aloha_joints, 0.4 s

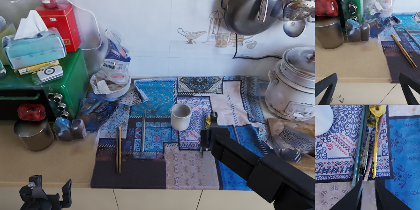R joints -59 32 73 -75 -72 -43 52, 595 -237 53, 46 -3 -89, -6 -100 1, 18. L joints -14 -17 16 123 24 -4 -44, 369 322 126, 94 -1 -35, 0 -100 2, 99. Camera -2 -21 872, 70 1 -71, 1 -100 1
[-0.240, -0.291, 0.287, 2.149, 0.417, -0.061, -0.760, 0.99, -1.038, 0.567, 1.282, -1.304, -1.260, -0.753, 0.915, 0.18]

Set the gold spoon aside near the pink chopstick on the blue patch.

[-0.240, -0.291, 0.287, 2.149, 0.417, -0.061, -0.760, 0.99, -1.012, 0.567, 1.269, -1.258, -1.277, -0.718, 0.881, 0.19]
